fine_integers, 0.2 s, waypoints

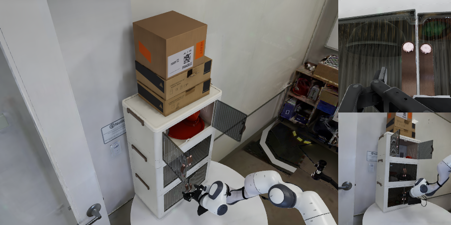R 825 -55 151, 86 -19 -47, 21 98 0, 89. Camera 205 764 1664, 54 -55 -64, -71 -70 0
82458,-5465,15056,2220,20561,-1355,8940

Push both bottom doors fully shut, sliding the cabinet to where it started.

82526,-5367,14860,2242,20557,-1343,8541
